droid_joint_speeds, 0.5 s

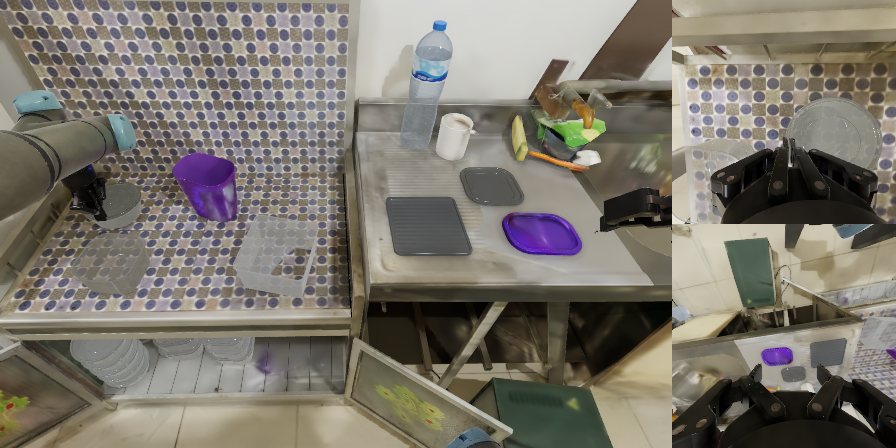R joints 46 -126 111 -96 -70 -40, 383 -362 422, 48 2 -87, -1 100 2, 88. L joints 113 -54 79 -110 -90 104, 574 695 70, -8 -3 -100, 98 17 -8, 5. Camera 3 -8 773, 67 9 -73, 15 -99 2

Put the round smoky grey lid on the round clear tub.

[0.00, 0.00, 0.00, 0.00, 0.00, 0.00, 0.00, 0.00, 0.01, 0.01, -0.02, 0.00, 0.00, 1.00]
